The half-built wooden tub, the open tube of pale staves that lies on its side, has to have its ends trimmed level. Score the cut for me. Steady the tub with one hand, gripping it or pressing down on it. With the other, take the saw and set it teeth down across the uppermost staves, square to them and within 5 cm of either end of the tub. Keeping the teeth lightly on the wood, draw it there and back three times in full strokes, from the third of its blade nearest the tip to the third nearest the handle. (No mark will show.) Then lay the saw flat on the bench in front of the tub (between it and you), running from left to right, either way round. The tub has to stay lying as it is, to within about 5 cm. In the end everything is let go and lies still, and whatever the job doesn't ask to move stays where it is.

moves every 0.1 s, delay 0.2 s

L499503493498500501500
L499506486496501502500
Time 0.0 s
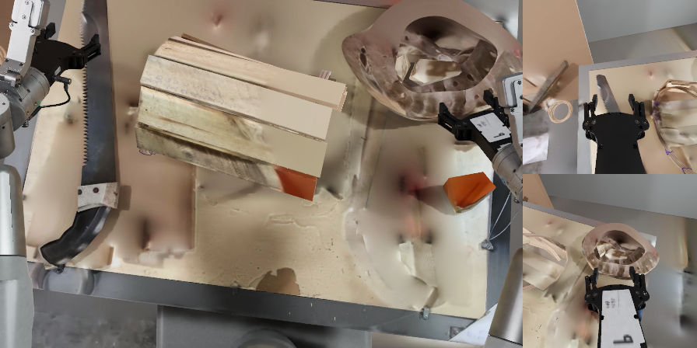C580 R581746330478560577596500528070e570705204 L421744358521559578596500474070e417699228

L497513468495501503500
L496518453494501503500
L495523439493501503500
L495522435493502503500
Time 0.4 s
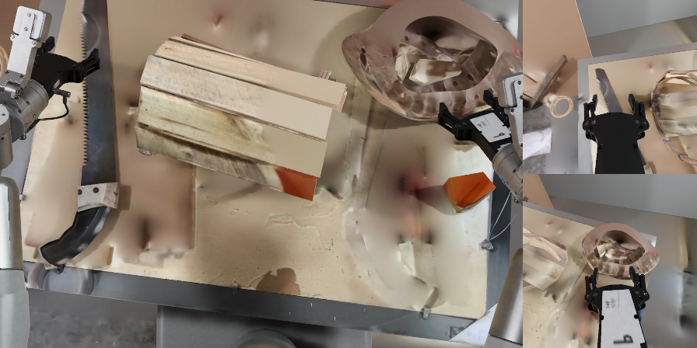C580 R581746330478560577596500528070e570705204 L420747349520563575596502473070e415699221

L497522432492502502500
L498521432492502502500
L498520432492502502500
L498519432492502501500
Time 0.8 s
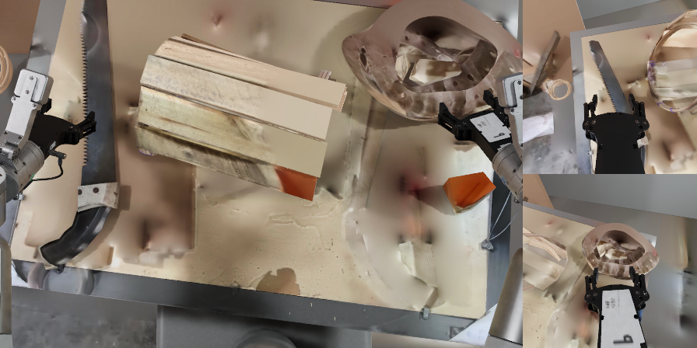C580 R581746330478560577596500528070e570705204 L418755324519571568595503470070e413697202

L499518432491502501500
L500518431490502501500
L501515441491502501500
L501513449492502500500
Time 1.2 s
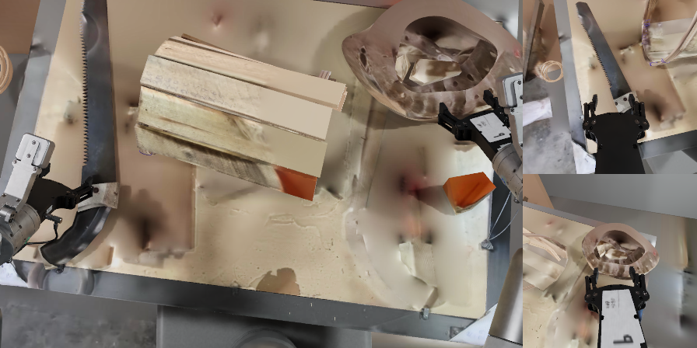C580 R581746330478560577596500528070e570705204 L416763298519579559595501467070e411690184

L500509467495502500500
L500508479497501500500
L500503491
L500501496
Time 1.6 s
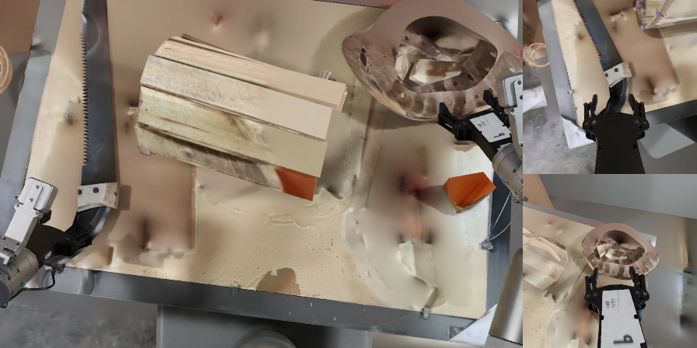C580 R581746330478560577596500528070e570705204 L416767280520584551594499465070e411683174

hold
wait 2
L505505502
L510511503500501500500
L513519505
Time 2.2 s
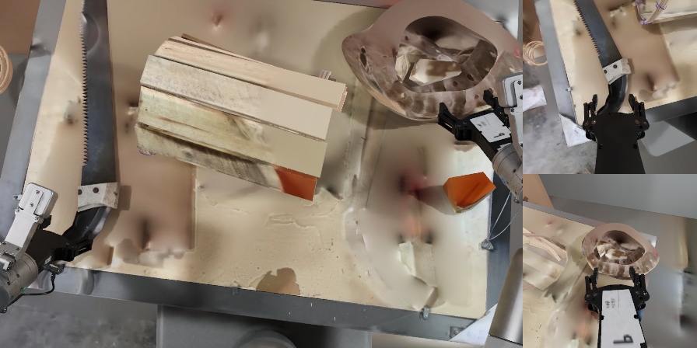C580 R581746330478560577596500528070e570705204 L416768279520584550594499465070e411683173

L513524507
L510523507500501500500
L506519506
L502513504
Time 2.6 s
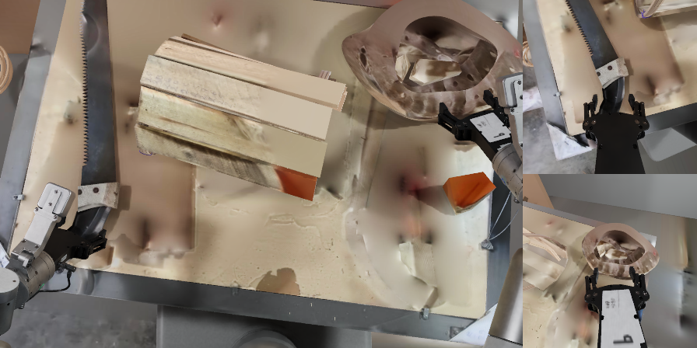C580 R581746330478560577596500528070e570705204 L421776280521584550593499464070e413686176

L501509503
L500504502
L500502501
L500502499
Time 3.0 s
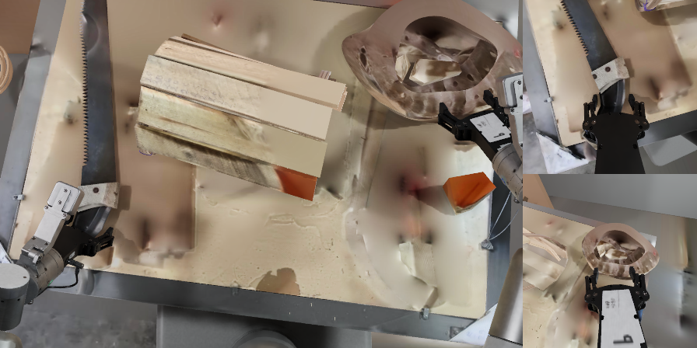C580 R581746330478560577596500528070e570705204 L422780282521584550593499463070e414689179

L500502499
L500502499
L500502499
L500502499
L500502499
L500502499
L500502499
L500502498
L500502498
L500502498
R500500500500500500460 L500502497499500500460
R500500500500500500460 L499502496499500500460
R500500500500500500460 L501502495499500500460
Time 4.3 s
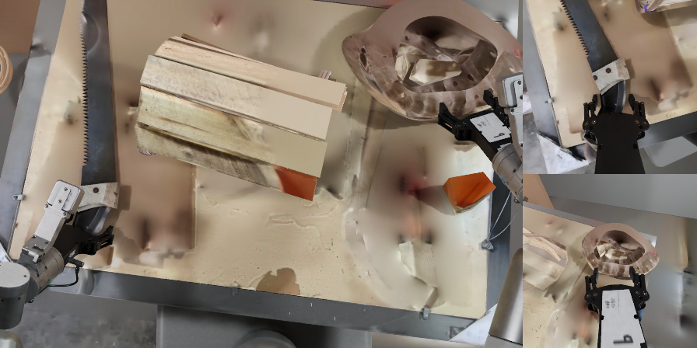C580 R581746330478560577596500528065e570705204 L421780283520584551593499463064e414689179

R500500500500500500460 L502503495499500500460
R500500500500500500471 L502495495498500496460
R500500500500500500488 L502488495498501493460
L499468498499502486490
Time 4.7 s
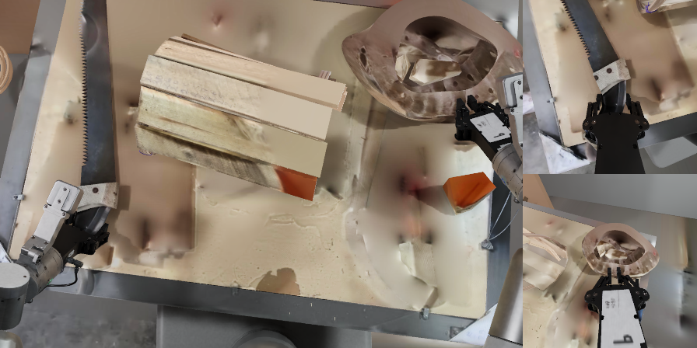C580 R581746330478560577596500528006e570705204 L422780282521584550593499463054e413688179

L496451502500502480490
L492440502502502478490
L494436499504502477490
L499436494505501476490
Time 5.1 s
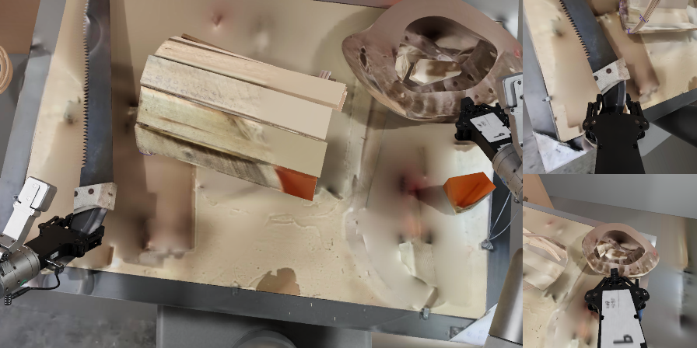C580 R581746330478560577596500528000e570705204 L423766280542577547589475462054e408684178

L503437491505501476490
R499493500500498500500 L512441486504501477490
R498485500500497499500 L518443484503501478490
R491467501500493497500 L529449479501503479490e497479483
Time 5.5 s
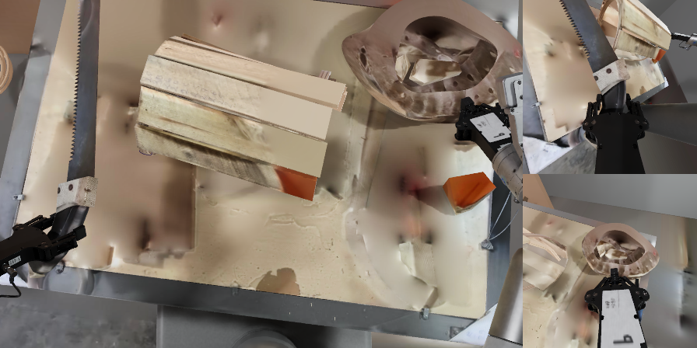C580 R581745330477560577596500528000e571704204 L424741277568555549573446458054e404678174

R483454501499488496500 L534452477500504480490e494475482
R474445503500485495500e533491513 L541460472497506482490
R467444502500484494500 L545463472496506483490
R458447501500482494500 L548467472495507483490e498479486
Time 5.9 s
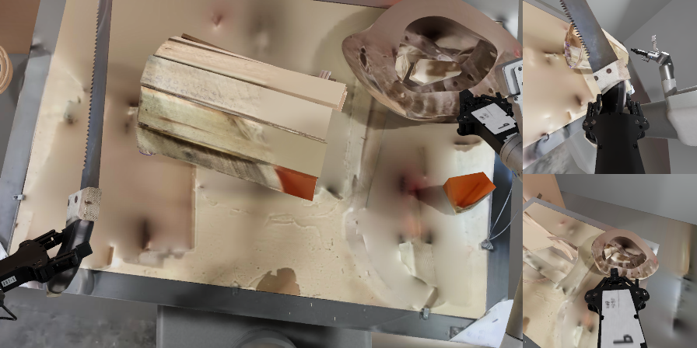C580 R575732330470563572592498540000e578703207 L436721268583532546553427457054e403671168

R455450502500482494500 L551470471494508484490e493476490
R450456501500482494500 L553476469492510486490
R447460501500482494500 L555477469492510485490
R443467500499481495500 L555481471492510484490
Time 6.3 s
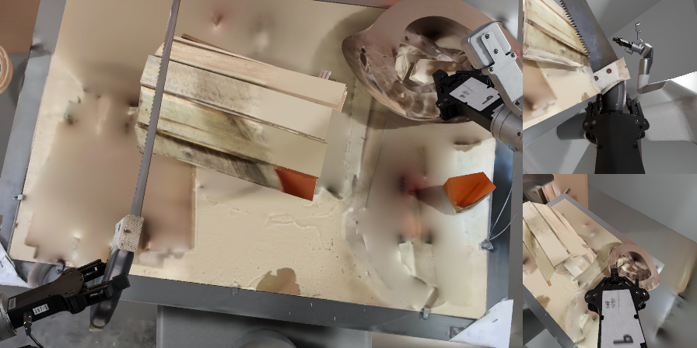C580 R558712330458567562579494561000e590697217 L455709256592516536531414460054e403664163

R441470500499481495500 L556483471491510482490e489498507
R439479499498482495500 L546489477492510482490e484504515
R437484499498482495500e500474552 L537496480493510484490
R436493498498482496500e493474550 L520500491495505488490
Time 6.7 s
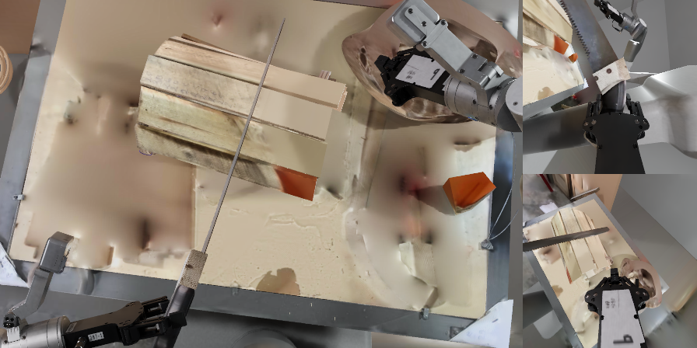C580 R535701330448571547560491579000e595690235 L476703244598499522506405470054e402663163

R439500499498482495500 L509499497498503491490
R437511497496482496500 L502499500500501495490e487501513
R437517497496482496500 L501498501e484495512
R443528496496483496500 L500498499
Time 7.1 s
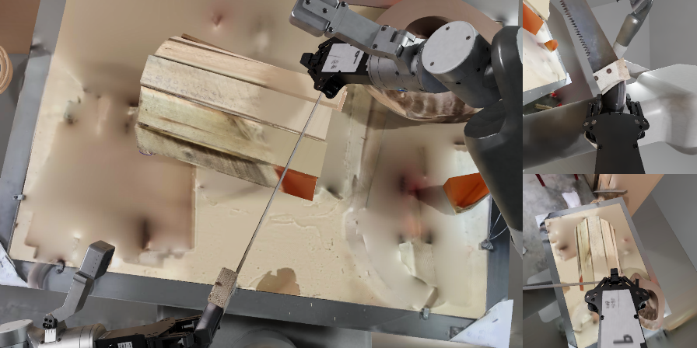C580 R509699329442576529537493592000e591682253 L483704240598486515490403477054e400668168

R447535496496483496500e469485528 L500497500
R462539496496485496500e477485522 L500496501
R477539499497487496500 L500496501e490495508
R489529500498491497500 L500497501e488494509
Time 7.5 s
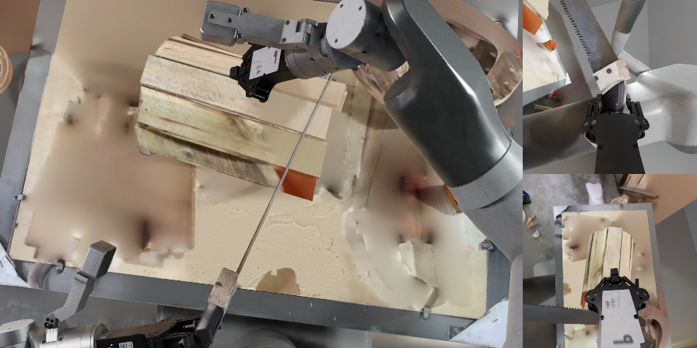C580 R486711328441580510513497599000e578678265 L483704240598486515490403477054e397666171

R495519499498495498500
R499508501
R500503500e503495503
Re504495503
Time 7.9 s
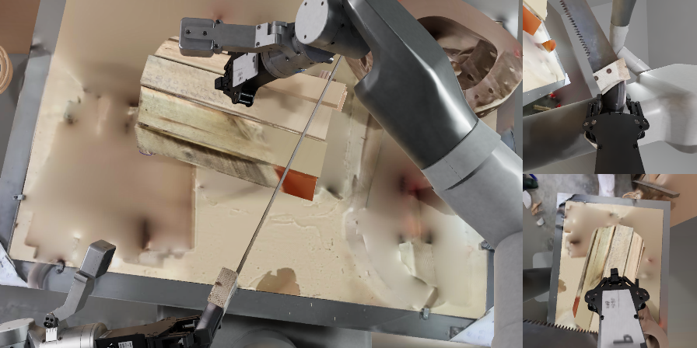C580 R482721328443582501502500600000e573676269 L483704240598485515489403476054e395665173

R502500502
hold
hold
hold
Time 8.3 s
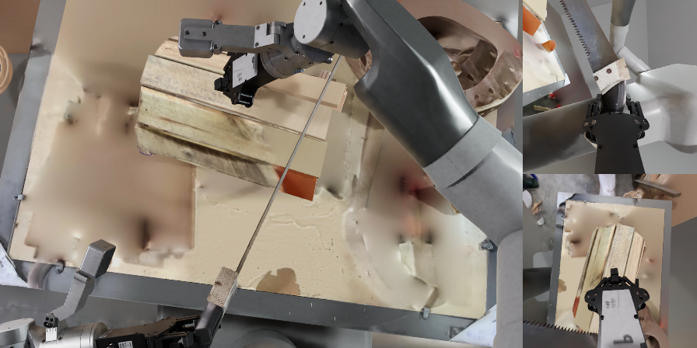C580 R482722328443582501501500600000e573675270 L483703240598485515489403476054e394665173

hold
R500506501 L501501500
R501511501 L501503500
R501518500 L501508499499500501490
R501521499 L501512498e495500506
R501519499e502501499 L501513498499500502490e494499507
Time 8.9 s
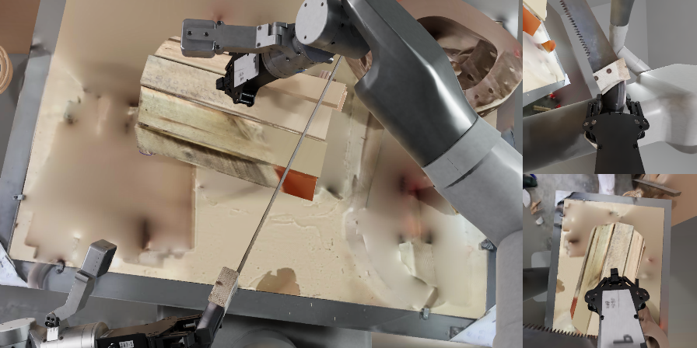C580 R482724329443582501501499600000e573675270 L483704240598485515489403476054e394665173

R501515499e503499500 L500512498497500502490
R503510500 L500509498497500502490
R504508500 L500507498497500501490
R504508499 L499508498496500502490
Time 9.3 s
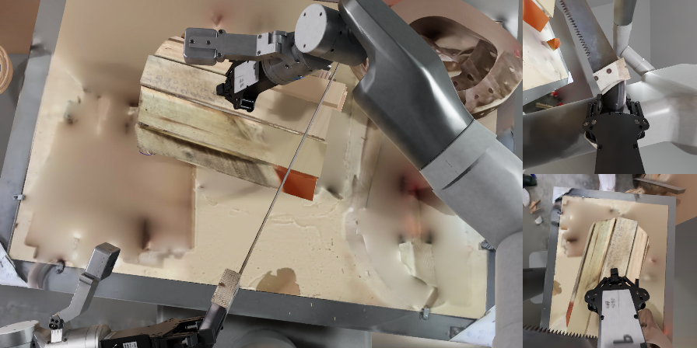C580 R482730329442581501501500600000e573676269 L484708240598487515491403478054e393666175

R504508499 L499509498496500502490e493496505
R503508499 L499510497497500503490e492496506
R503508499 L499510496497501503490
R504508499e504498501 L499509497497501502490
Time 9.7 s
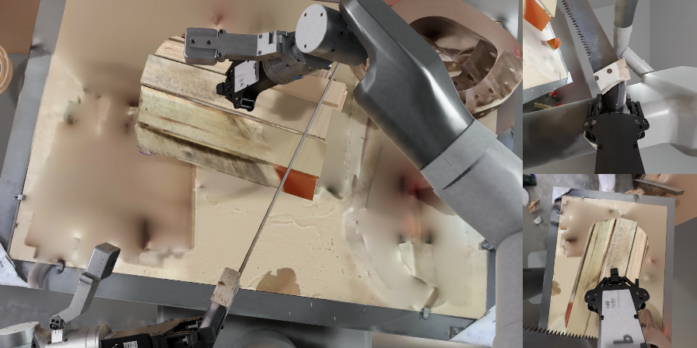C580 R482730329442581501501499600000e573676269 L484708240598487516491402480054e392665176

R504508499e504498501 L500508497498501502490
R504508499 L499508497
R504508499 L499508497
R504508499 L499507498
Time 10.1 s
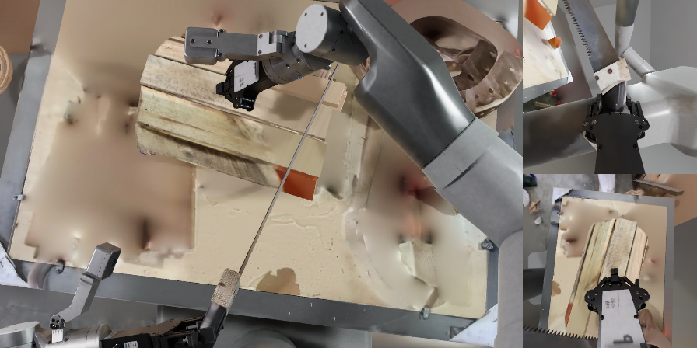C580 R482730329441581501501499600000e574675270 L484709240598488516491402481055e391665177

R504508499 L499504498
R504508499 L500503498
R504508499 L500502498
R504508499
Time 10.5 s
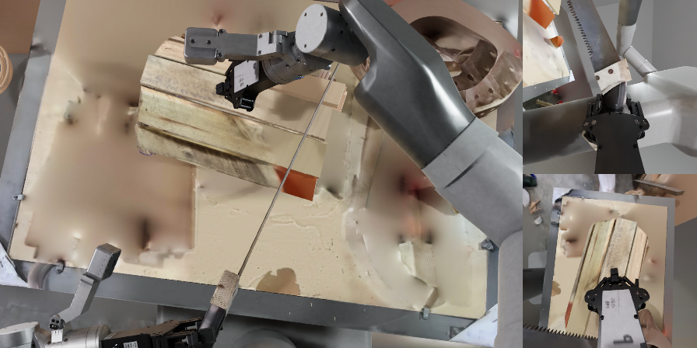C580 R482730329441581501501499600000e574675270 L483710239598490516493402482055e391665177

R504508499
R504508499
R504508499
R504508499
R504508499 L501500504
R504508499 L503501508
R504508499 L506500517
R504508499 L508499523
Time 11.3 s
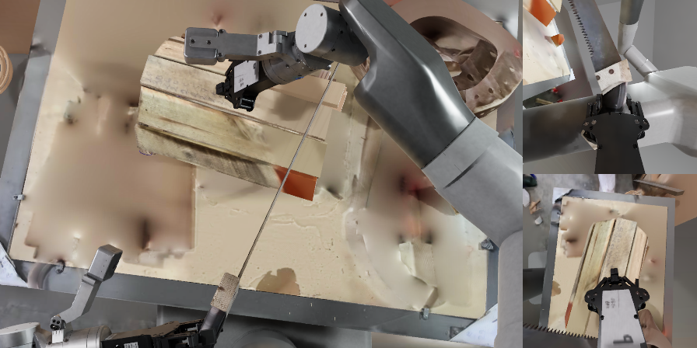C580 R482730329441581501501499600000e574675270 L484711239598491515493402483056e391666177

R504508498 L510498529
R504508498 L511498532502499498490
R504508498 L511498533502499499490
R504508498 L511497533503499499490
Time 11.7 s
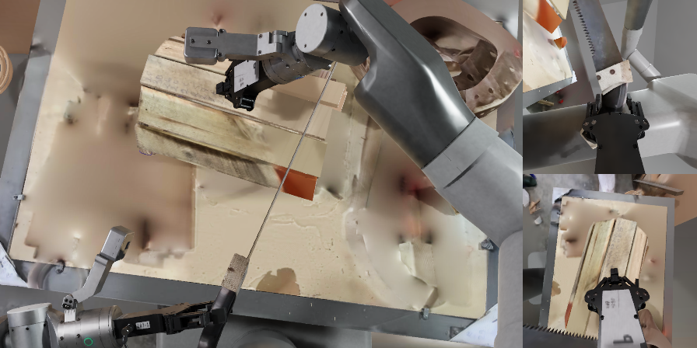C580 R482730329441581501501499600000e574675270 L487713247599492515494401484057e394672180

R504508498 L512497533503499498490
R504508498 L512497533502499498490
R504508498 L512497533502499498490
R504508498 L511497532502499498490
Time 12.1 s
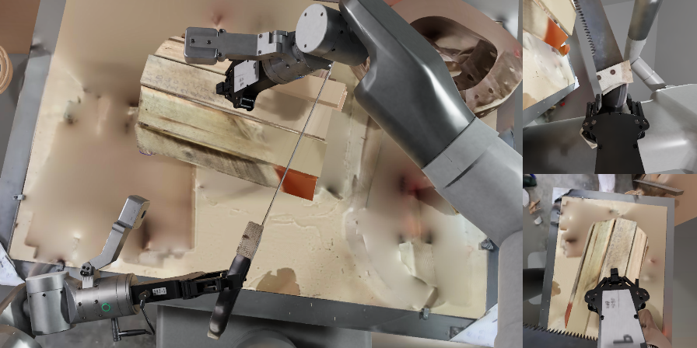C580 R482730329441581501501499600000e574675270 L492715258599492515495401484057e398681186

R504508498 L512497532502499498490
R504508498 L512498532503499498490
R504508498 L512498532502499499490
R504508498 L511497532
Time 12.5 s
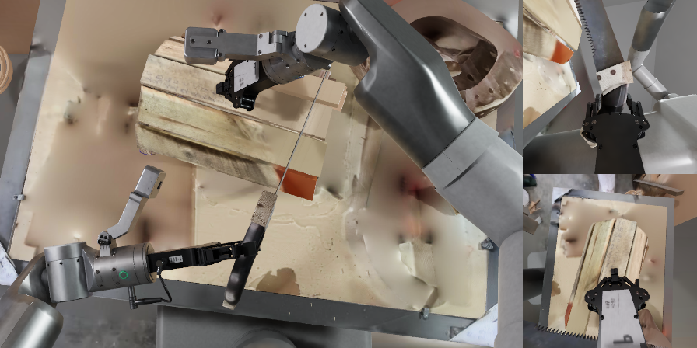C580 R482730329441581501501499600000e574675270 L497717268599492515494401484058e404689193

R504508498 L511498532
R504508498 L511498532
R504508498 L510498528
R504508498 L509499525
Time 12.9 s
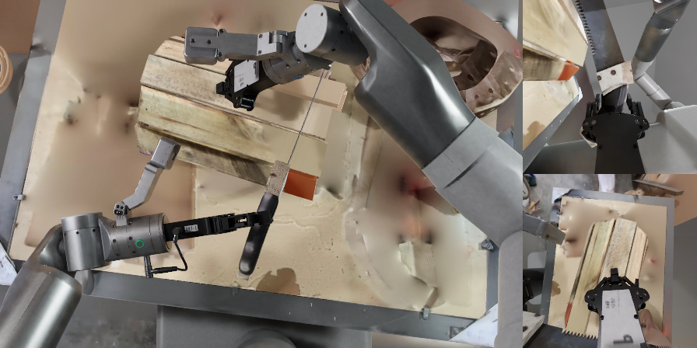C580 R482730329441581501501499600000e574675270 L502719279599492515495401485058e409695202

R504508498 L506498518e501502518
R504508498 L503497512e497500513
R504508498 L501496507
R504508498 L500496505
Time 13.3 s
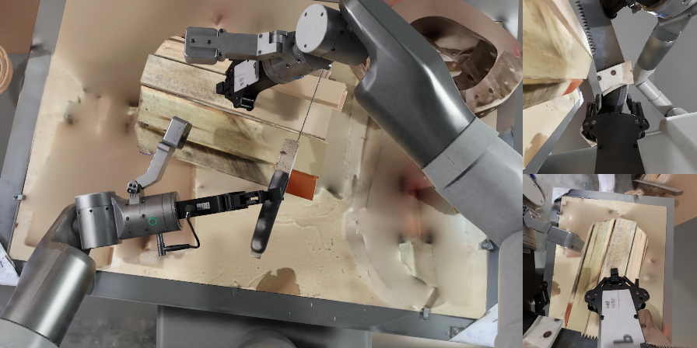C580 R482730329441581501501499600000e574675270 L505720286599492515494401484058e412698208

R504508498 L500495504
R504508498 L500495504
R504508498 L500495504
R504508498 L500495504
R504508498 L500495504
R504508498 L500495503
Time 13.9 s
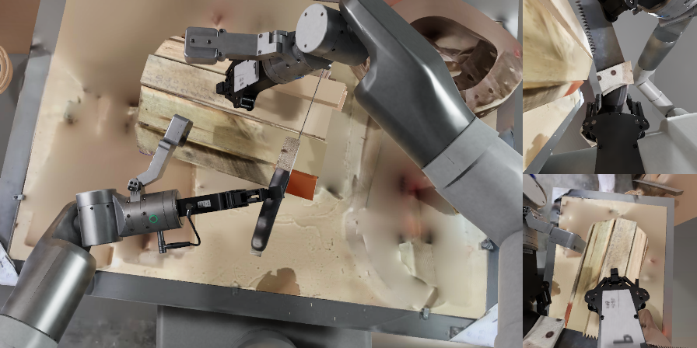C580 R482730329441581501501499600000e574675270 L505720287599492515494401484058e412698210

R504508498 L500496502
R504508498 L500496501
R504508498 L500496501
R504508498 L500497500
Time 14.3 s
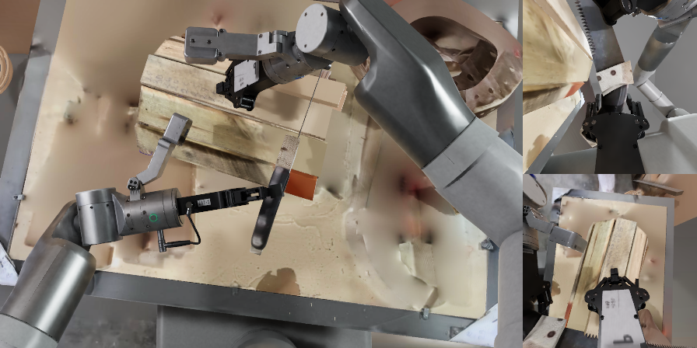C580 R482730329441581501501499600000e574675270 L505720287598492515495402483057e412698210

R504508498 L500498500
R504508498
R504508498
R504508498
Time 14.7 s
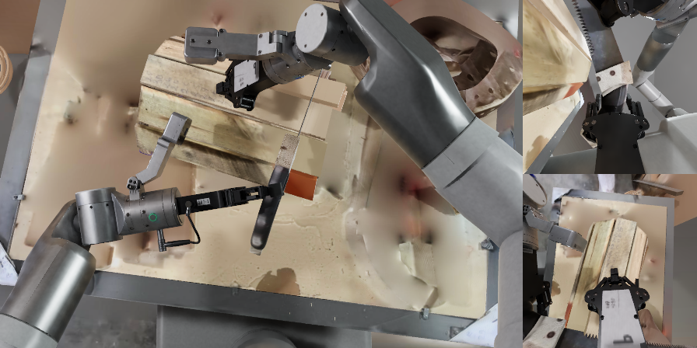C580 R482730329441581501501499600000e574675270 L505719288598491516494402483056e411697210

R504508498 L499500496
R504508498 L497500492
R504508498 L493500483499500501490
R504508498 L490500477
R504508498 L487500469
R504508498 L485500463498501501490
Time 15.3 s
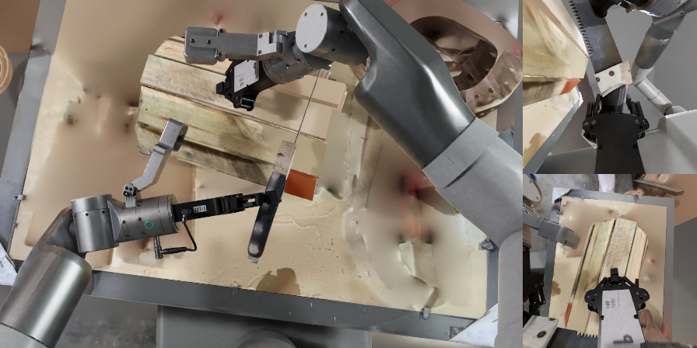C580 R482730329441581501501499600000e574675270 L504718284598491516494402482055e409696206

R504508498 L482498456498501501490
R504508498 L481497453
R504508498 L481497451
R504508498 L482496452498501502490
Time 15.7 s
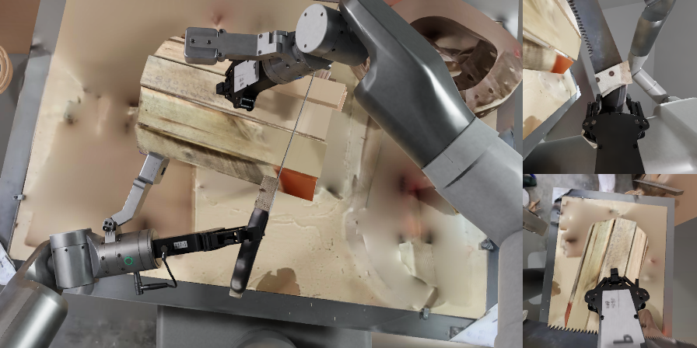C580 R482730329441581501501499600000e574675270 L497715270598491516493402483055e402688196

R504508498 L483497454498501502490
R504508498 L484498456
R504508498 L486500462
R504508498 L488500467
